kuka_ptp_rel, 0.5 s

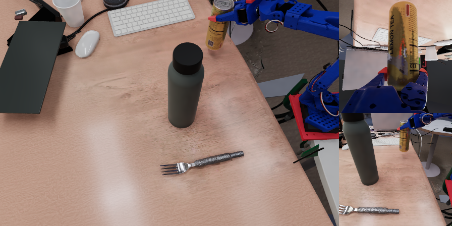R joints 42 -2 20 10 94, 242 -213 156, 66 -58 -47, 66 75 1, 51. Camera 350 320 605, 3 -45 -89, -100 -7 0

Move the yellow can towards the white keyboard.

PTP_REL {A1 0.92, A2 5.90, A3 0.55, A4 -6.32, A5 -0.11}
GRIP(40.5)
